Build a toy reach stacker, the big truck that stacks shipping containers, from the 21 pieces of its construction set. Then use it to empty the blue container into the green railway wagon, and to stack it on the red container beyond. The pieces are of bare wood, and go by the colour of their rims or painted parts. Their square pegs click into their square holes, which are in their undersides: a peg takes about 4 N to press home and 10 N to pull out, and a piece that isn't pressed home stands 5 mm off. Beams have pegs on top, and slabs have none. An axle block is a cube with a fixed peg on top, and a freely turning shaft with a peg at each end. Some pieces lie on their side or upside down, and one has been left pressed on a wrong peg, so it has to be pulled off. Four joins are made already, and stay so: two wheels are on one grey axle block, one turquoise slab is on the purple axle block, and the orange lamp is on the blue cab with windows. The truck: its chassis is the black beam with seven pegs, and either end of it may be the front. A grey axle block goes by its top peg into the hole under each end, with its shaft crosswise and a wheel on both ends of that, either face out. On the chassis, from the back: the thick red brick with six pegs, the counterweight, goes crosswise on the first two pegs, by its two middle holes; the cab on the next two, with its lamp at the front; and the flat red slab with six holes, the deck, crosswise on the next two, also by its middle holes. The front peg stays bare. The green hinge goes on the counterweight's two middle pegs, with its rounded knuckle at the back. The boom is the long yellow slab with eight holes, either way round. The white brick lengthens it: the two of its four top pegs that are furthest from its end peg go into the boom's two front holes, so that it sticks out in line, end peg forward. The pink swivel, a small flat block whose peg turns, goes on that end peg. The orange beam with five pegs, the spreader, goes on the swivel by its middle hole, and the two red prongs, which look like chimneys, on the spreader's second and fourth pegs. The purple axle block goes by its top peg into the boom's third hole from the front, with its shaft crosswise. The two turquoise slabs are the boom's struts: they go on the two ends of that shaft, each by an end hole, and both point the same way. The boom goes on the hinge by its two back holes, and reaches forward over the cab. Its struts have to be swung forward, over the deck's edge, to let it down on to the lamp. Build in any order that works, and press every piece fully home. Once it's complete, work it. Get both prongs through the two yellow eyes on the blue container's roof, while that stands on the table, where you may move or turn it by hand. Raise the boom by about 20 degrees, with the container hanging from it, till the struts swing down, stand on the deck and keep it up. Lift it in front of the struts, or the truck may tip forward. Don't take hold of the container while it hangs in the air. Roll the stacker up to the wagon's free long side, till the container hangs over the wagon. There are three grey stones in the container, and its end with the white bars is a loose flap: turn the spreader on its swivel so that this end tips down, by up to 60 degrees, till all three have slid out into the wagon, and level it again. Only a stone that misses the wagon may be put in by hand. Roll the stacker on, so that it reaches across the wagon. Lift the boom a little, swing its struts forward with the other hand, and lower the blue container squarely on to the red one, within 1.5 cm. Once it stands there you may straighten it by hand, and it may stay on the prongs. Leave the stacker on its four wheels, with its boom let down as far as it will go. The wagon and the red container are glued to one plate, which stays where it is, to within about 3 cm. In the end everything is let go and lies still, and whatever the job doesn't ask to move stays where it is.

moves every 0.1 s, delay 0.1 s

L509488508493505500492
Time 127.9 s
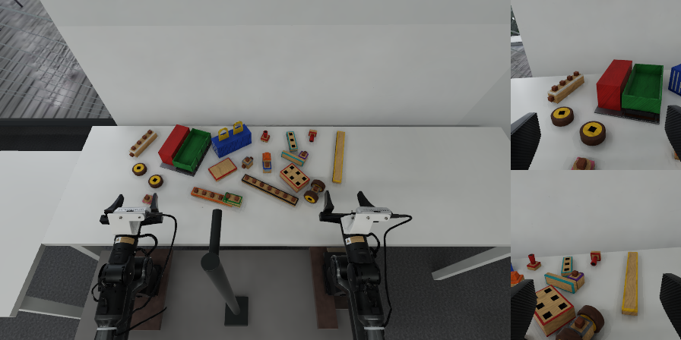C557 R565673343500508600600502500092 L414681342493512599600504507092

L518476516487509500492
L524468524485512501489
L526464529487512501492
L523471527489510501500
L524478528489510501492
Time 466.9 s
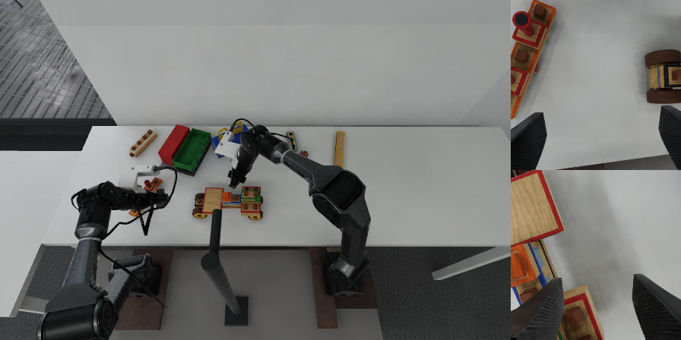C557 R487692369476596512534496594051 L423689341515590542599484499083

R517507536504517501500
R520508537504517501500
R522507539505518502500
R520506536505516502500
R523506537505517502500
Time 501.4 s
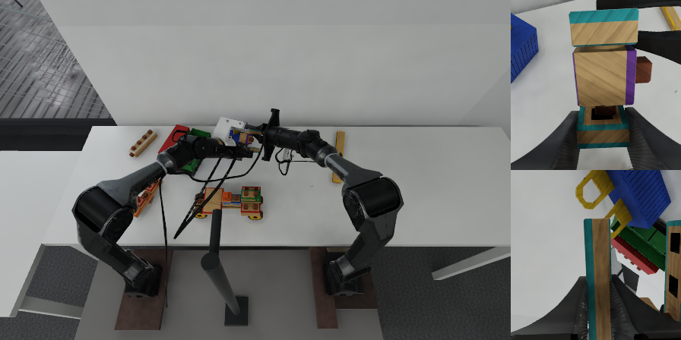C557 R498671400432545558484568429015 L492679382550571550584473453031

L501500500
L502499500
L502499500
L502500500
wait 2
L501502498
L500505495
L501505496
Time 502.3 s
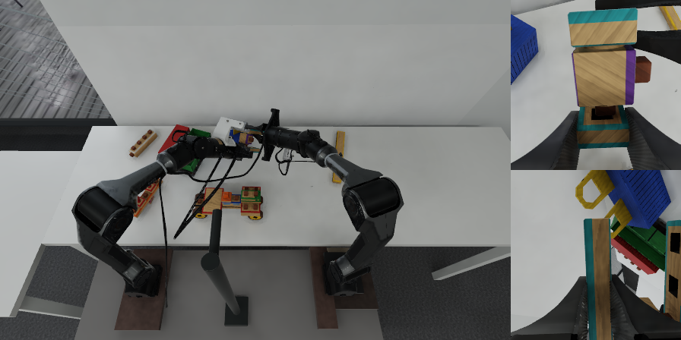C557 R498671399432545558484568428015 L491679382550570550584473453031

L502504497
L503503496
L504503496
L503503496
L503502497499501500490
L502502498
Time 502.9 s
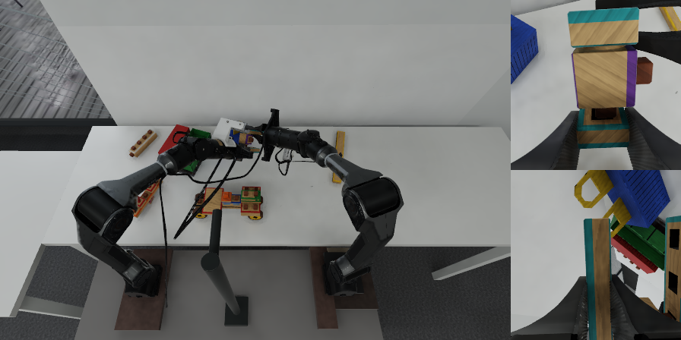C557 R498672399432545558484568428015 L492680382551570551584473453031

L502501499
L502501501
L501501502
L502501502
L503500502
L504500501
L504500500
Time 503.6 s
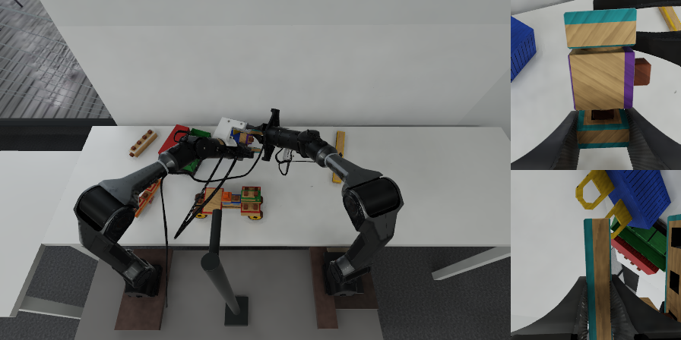C557 R498672400433545558484568429015 L493680383551570549584472453031

L503498498
L502497497
L501497496
L500497496
L499497496
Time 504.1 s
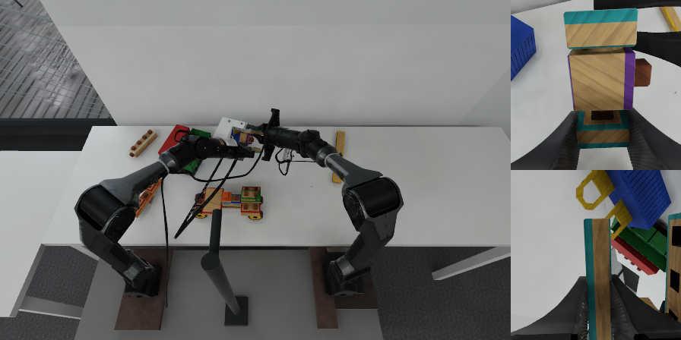C557 R498672400433545558484568429015 L493680383551571550584472454031

L498497496
L497497496
L496498497
L497499499
L498500501
L499500501
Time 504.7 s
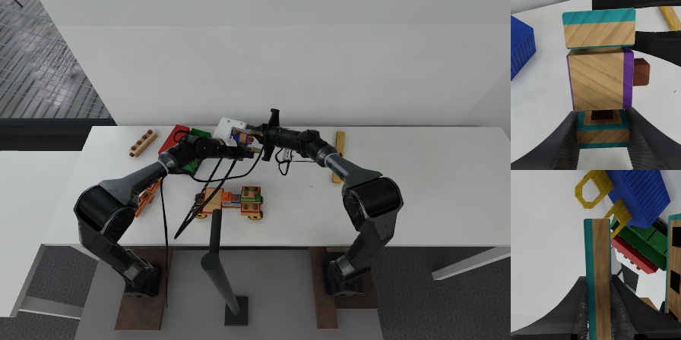C557 R498672399432545558484568428015 L492680382551571549584472453031

L500500502
L501499501
L501497499
L501497499
L501497499
L500498500
